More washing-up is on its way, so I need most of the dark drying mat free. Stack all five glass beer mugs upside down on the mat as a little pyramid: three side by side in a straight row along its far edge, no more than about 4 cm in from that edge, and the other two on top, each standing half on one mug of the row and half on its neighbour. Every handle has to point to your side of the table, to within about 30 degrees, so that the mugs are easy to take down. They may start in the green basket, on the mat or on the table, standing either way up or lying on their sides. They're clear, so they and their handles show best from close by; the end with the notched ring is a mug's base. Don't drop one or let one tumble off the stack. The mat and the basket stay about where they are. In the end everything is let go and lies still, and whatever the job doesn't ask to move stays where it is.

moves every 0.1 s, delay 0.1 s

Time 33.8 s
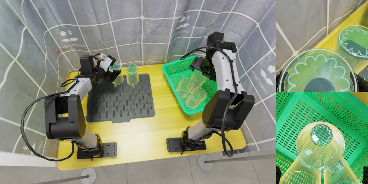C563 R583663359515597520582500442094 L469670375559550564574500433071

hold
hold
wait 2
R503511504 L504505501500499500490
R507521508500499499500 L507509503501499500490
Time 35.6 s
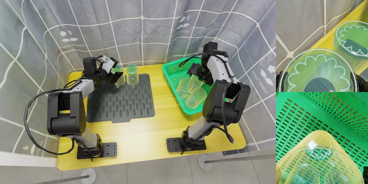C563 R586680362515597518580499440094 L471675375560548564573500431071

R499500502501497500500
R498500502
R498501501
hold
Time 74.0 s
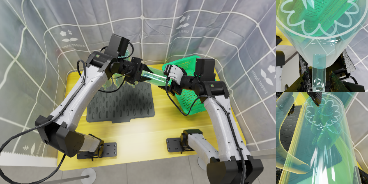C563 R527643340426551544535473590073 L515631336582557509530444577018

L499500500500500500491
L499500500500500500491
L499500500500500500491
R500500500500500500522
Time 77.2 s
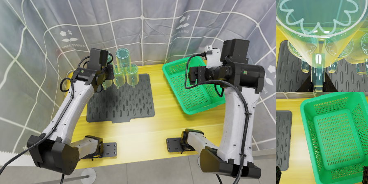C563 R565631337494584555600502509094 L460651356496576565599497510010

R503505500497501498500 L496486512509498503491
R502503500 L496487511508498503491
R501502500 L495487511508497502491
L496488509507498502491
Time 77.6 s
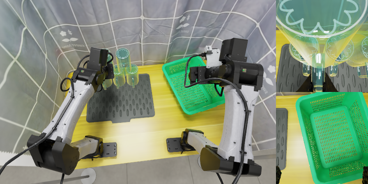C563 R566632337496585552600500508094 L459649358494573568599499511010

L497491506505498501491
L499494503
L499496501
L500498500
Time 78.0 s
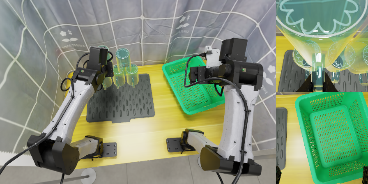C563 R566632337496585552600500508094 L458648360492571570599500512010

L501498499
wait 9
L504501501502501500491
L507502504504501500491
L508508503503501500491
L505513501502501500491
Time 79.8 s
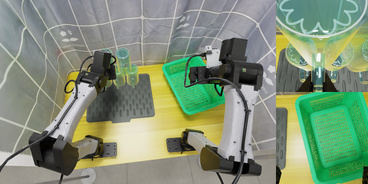C563 R566632337496585552600500508094 L461653359493571570600500510010

L499498502
L499499502
hold
hold
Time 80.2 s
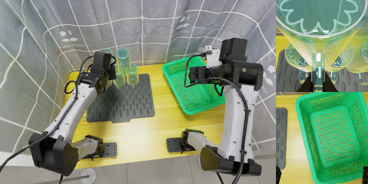C563 R566632337496585552600500508094 L461653360493570572600500510010

hold
hold
hold
hold
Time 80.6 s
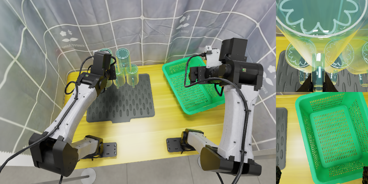C563 R566632337496585552600500508094 L461653360493569572599500510010

hold
hold
L500502499499500500527
L500504499499500500527
L500504499499500500521
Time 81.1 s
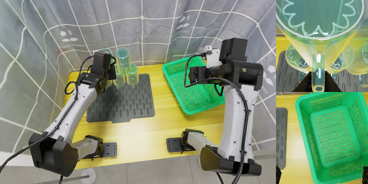C563 R566632337496585552600500508094 L461652360493568573599499510035

L499506498
L499500490496499501500
L498493482495498502500
L502489472493503500500
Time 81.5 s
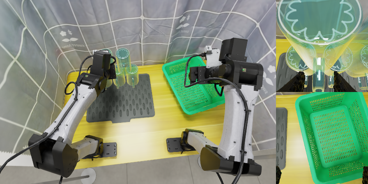C563 R566632337496585552600500508094 L461651360493567574599499511036

L505488464490508499500
L495478458490512498520
L488471454490516497520
L466474459492509500538
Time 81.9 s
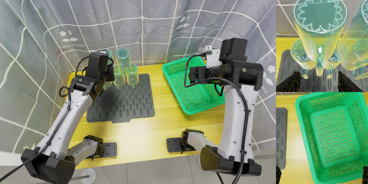C563 R566632337496585552600500508094 L459641351498566575600496507055

L451482465493502504529
L459497473492500505525
L473505480491500503511
L492507487491504501506
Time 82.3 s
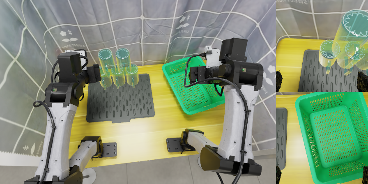C563 R566632337496585552600500508094 L443633344489564576599499515091

L502506490493506500500
L506505492494506499500
L506505493494506499500
L506505493494505499500
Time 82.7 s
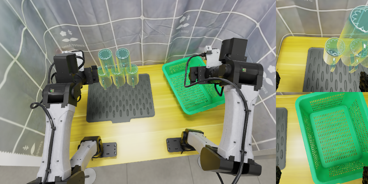C563 R566632337496585552600500508094 L441633343488565575599501515093

L506505493494505499500
L505505494494504499500
L503506496495503499500
L502506498496502499500
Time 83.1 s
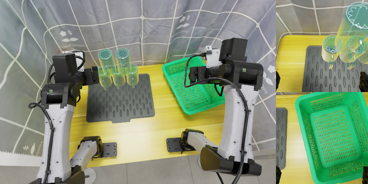C563 R566632337496585552600500508094 L442633341492567574599500511093

L501506500497501499500
L501504501
hold
hold
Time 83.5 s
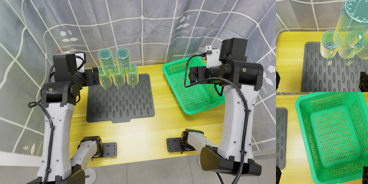C563 R566632337496585552600500508094 L443634341493570572600500509093

hold
hold
hold
hold
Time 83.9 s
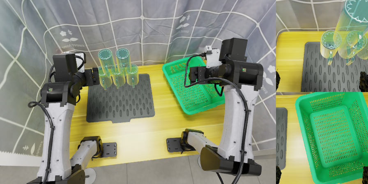C563 R566632337496585552600500508094 L443634341493570571600500509093

hold
hold
hold
hold
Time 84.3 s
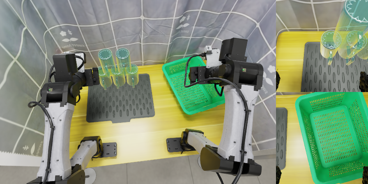C563 R566632337496585552600500508094 L443634341493570571600500509093

hold
hold
hold
hold
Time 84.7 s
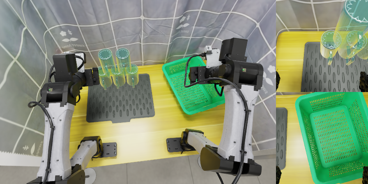C563 R566632337496585552600500508094 L443634341493570571600500509093

done
